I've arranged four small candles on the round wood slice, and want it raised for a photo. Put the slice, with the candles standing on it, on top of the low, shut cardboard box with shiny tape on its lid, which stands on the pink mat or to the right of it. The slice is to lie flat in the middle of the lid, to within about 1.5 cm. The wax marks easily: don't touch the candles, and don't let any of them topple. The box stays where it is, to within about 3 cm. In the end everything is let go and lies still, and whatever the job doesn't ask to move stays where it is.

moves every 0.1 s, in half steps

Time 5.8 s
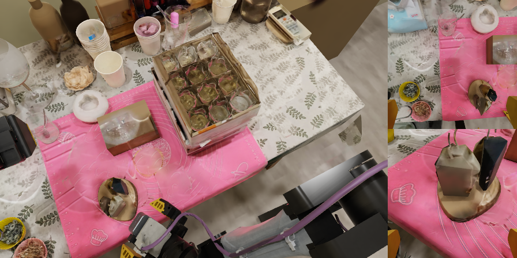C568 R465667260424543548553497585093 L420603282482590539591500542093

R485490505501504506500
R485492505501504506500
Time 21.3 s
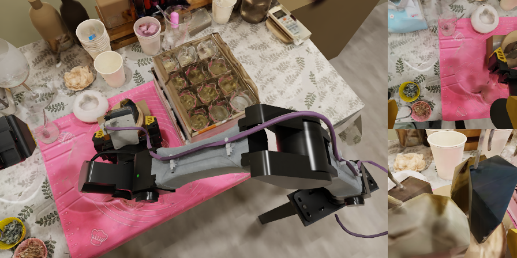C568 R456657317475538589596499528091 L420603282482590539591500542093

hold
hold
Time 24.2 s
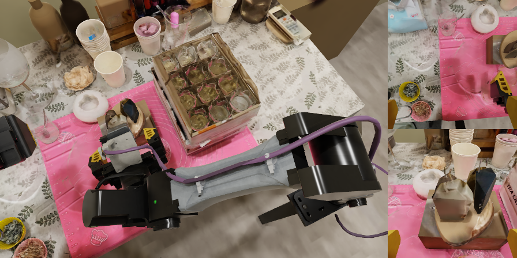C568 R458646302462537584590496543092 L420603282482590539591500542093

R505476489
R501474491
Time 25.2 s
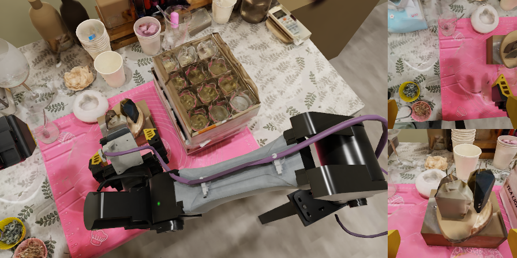C568 R458644301460537584589496545092 L420603282482590539591500542093

R498488499
R500492500
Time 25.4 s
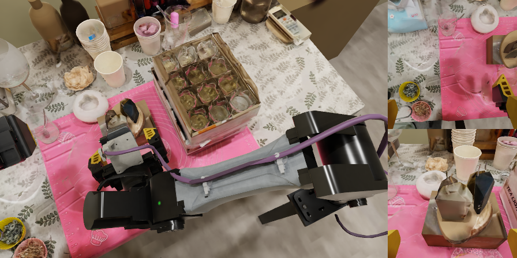C568 R458643301460537584589497545092 L420603282482590539591500542093

R498496499
hold
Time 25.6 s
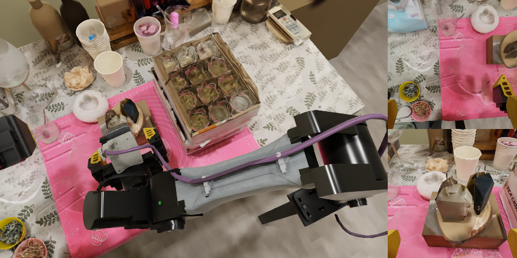C568 R458643301459537584589497545092 L420603282482590539591500542093

hold
hold
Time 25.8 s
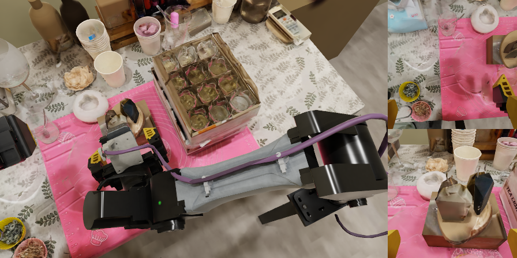C568 R458643301459537584589497545092 L420603282482590539591500542093

hold
hold
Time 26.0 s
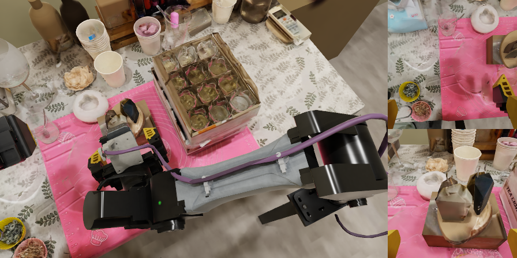C568 R458643301459537584589497545092 L420603282482590539591500542093

hold
hold
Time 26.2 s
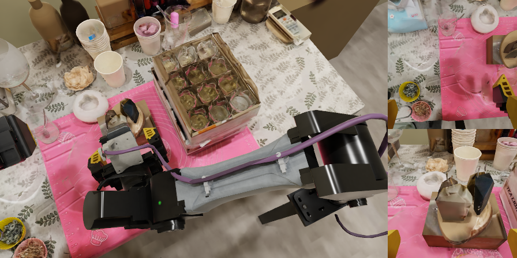C568 R458643301459537584589497545092 L420603282482590539591500542093

hold
hold
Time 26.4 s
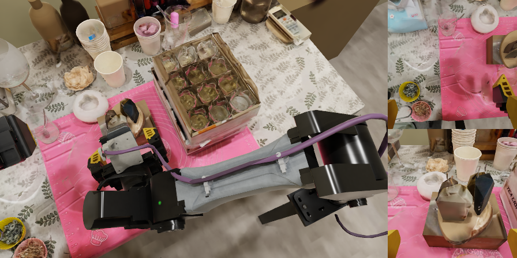C568 R458643301459537584589498545092 L420603282482590539591500542093

hold
hold
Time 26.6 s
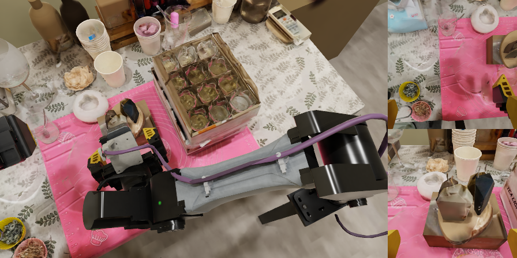C568 R458642301459537584589498545092 L420603282482590539591500542093

done
